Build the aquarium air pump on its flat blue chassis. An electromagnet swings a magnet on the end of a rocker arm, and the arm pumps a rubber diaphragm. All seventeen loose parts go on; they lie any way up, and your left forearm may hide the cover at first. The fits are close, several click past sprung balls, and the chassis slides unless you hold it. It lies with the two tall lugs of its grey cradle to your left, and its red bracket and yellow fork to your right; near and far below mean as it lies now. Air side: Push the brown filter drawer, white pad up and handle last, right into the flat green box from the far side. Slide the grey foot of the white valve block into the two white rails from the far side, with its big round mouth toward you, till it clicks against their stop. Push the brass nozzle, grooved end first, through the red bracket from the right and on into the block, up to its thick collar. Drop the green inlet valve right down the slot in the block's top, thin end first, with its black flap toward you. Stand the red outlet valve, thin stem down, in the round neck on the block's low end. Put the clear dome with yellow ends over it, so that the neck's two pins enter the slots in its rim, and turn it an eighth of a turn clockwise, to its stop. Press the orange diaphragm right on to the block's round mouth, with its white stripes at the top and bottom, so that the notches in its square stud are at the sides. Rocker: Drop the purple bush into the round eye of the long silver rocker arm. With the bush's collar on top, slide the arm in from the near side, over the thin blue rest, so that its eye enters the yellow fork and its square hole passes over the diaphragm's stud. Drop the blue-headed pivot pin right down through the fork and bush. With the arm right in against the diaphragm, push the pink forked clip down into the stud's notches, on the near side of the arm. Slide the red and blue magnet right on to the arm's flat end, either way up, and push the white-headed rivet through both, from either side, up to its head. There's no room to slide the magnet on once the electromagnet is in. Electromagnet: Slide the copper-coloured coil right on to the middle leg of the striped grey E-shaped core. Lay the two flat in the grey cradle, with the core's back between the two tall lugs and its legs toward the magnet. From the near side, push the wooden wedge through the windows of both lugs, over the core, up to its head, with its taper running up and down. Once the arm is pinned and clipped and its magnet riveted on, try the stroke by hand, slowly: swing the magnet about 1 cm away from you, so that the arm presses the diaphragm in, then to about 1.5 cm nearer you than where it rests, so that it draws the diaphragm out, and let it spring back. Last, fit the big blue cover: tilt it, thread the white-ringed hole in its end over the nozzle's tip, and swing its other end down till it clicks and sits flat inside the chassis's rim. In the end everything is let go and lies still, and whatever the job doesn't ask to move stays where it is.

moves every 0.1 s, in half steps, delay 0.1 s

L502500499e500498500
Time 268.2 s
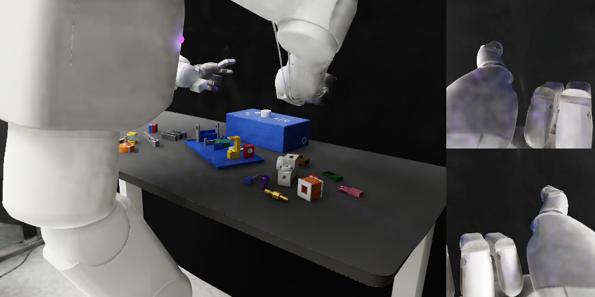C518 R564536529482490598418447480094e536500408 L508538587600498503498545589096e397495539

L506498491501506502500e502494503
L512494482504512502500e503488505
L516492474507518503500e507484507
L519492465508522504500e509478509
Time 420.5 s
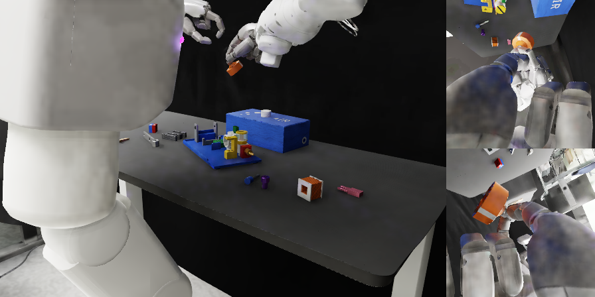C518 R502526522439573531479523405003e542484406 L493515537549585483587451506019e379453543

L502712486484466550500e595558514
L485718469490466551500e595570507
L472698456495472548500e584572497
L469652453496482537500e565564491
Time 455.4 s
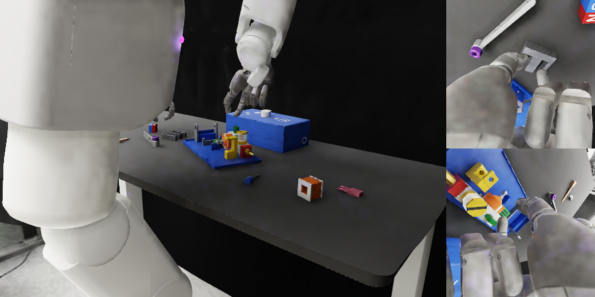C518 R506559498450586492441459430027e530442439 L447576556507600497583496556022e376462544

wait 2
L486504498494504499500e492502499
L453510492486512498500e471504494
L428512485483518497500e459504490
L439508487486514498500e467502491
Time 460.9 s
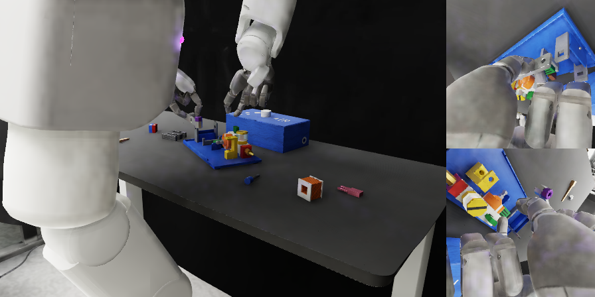C518 R506559498450586492441460431027e530442439 L472568525508598485592498540004e390466545

hold
L519514489e522514499
L559542459503500500499e569544498
L587560422e600570489
L571548421497502500499e581560482
L527522459e535528490
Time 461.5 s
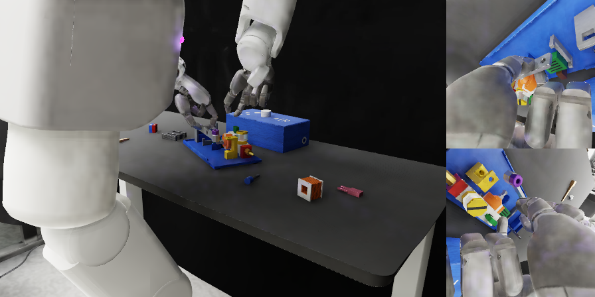C518 R506559498450586492441460431027e530442439 L485576516508599486592498540004e402473544

L503504490
hold
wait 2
R507504503493518507500e512512489
R518508502480550524500e533534467
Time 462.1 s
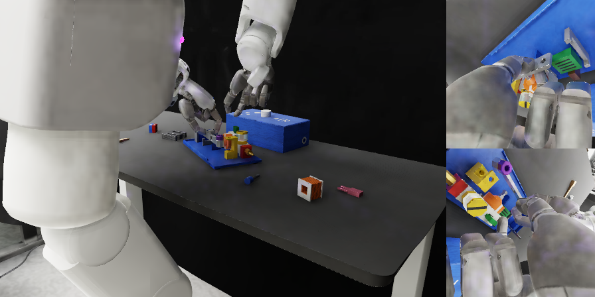C518 R506559498449586493439458433027e531443438 L487578512509599485592498540004e406476543

R519508496478554528500e534538461
R509506496489524512500e516520481
R503502498
hold
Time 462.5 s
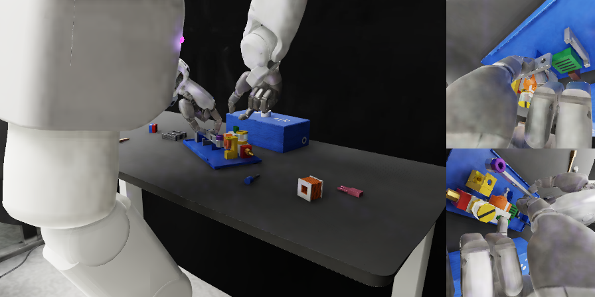C518 R509560498437578499431443456027e535448433 L487578512509599485592498540004e406476543

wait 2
L503506500
L503510500498498501499
L502510499
L503508500
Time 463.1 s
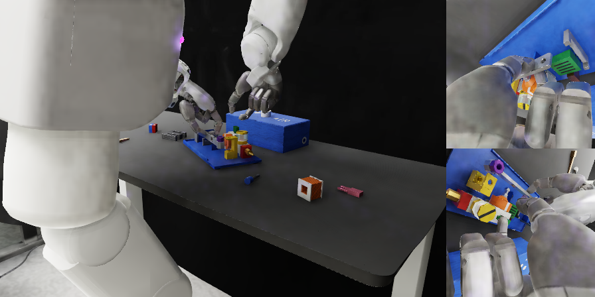C518 R509560498437578499431443456027e535448433 L487579513508598485591498541004e406477543

L503508500498500501499
L502504499
L502504499
L502506499
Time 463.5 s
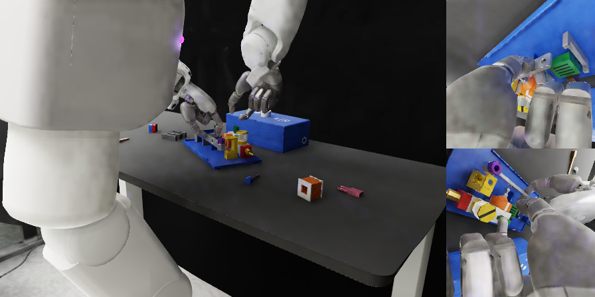C518 R509560498437578499431443456027e535448433 L488580513508598484591499541004e407478543

L502506499498500501499
L503506500
L503504500
L504500499
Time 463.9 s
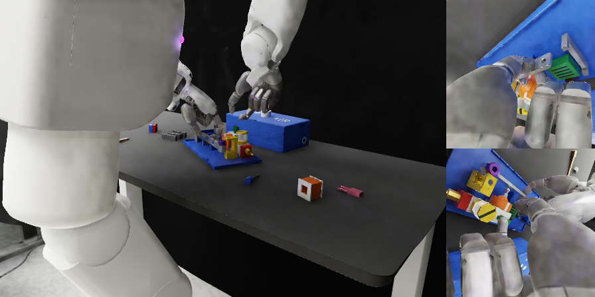C518 R509560498437578499431443456027e535448433 L488582513508598484591500541004e408479542

L506500501
L506500501
hold
L503500500
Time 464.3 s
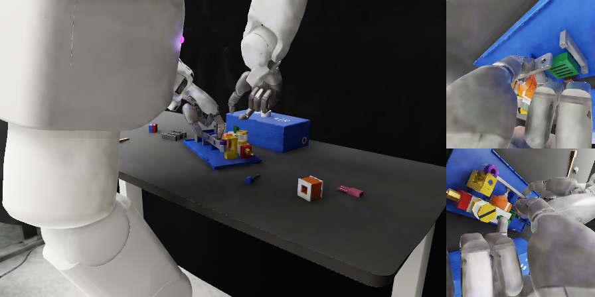C518 R509560498437578499431443456027e535448433 L489581513508598484591500541004e408479542

L506502501
L506502501
hold
hold
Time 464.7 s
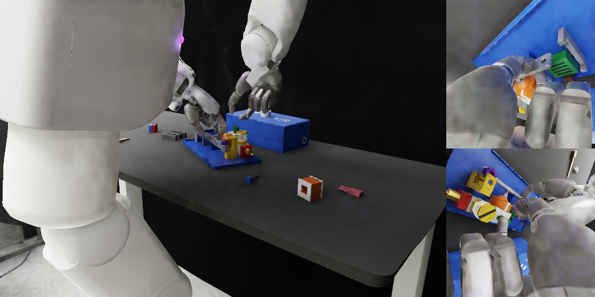C518 R509560498437578499431443456027e535448433 L490582514508598484591500541004e409479542

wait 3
L503500500
L505500504
L505500504
L507500503
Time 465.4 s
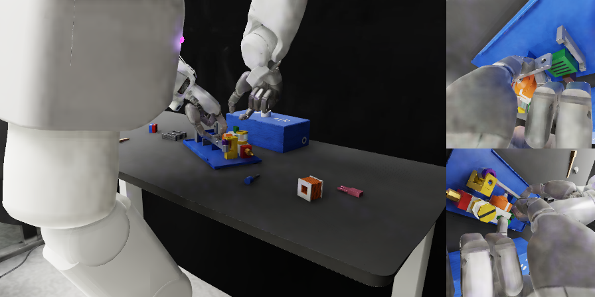C518 R509560498437578499431443456027e535448433 L491582514508598484591500541004e409479542

L507500503
L504500502
L505500504
L507502503
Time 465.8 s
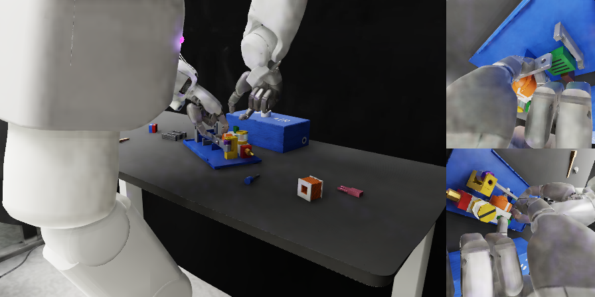C518 R509560498437578499431443456027e535448433 L492582515507598484591500541004e410480542

L507502503
L504500502
hold
hold
